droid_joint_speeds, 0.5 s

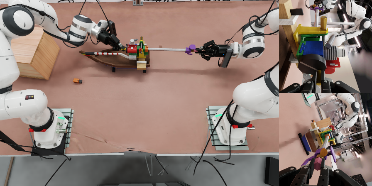R joints -17 20 1 -146 79 92 126, 393 -357 165, 9 99 -7, 39 3 92, 17. L joints 10 53 -33 -100 -55 95 49, 409 98 178, -62 -79 3, 4 1 100, 12. Camera -225 8 1027, 37 -1 -93, -2 -100 0

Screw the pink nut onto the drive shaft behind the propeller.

[0.27, 0.02, -0.26, 0.06, -0.03, -0.08, 1.03, 1.00, 0.00, 0.00, 0.00, 0.00, 0.00, 0.00, 0.00, 1.00]
